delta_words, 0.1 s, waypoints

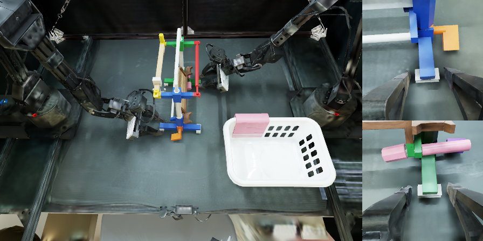R 59 659 547, -84 54 5, 6 -1 100, 42. L -85 661 355, 85 52 -4, -5 -1 -100, 42. Camera 674, -2 87 50, 100 2 0

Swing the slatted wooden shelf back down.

R right 20 up 12 near 3 tipaway 0 open 1 L left 20 up 14 away 3 ccw 1 open 1
